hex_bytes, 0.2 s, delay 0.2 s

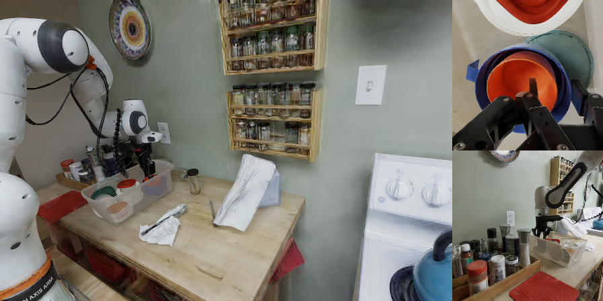R -384 452 938, 0 100 -2, -64 2 76, 40. Camera 518, -3 35 94, 100 8 0

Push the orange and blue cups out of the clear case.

8078077FE8037ED809FFF
